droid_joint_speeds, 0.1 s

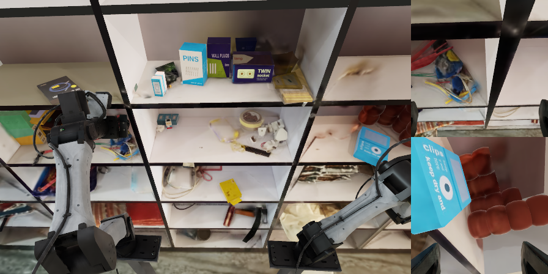R joints -69 124 49 66 -54 -79, 295 -659 397, 97 -25 -9, 0 -32 95, 66. L joints 20 52 65 -49 14 11, 274 332 602, 81 3 -58, 3 -100 0, 98. Camera -264 -12 1108, 69 6 -72, 6 -100 -3

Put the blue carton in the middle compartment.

[-0.02, 0.76, 0.45, 0.36, -0.36, -0.64, 0.33, 0.00, 0.00, 0.00, 0.00, 0.00, 0.00, 0.00]
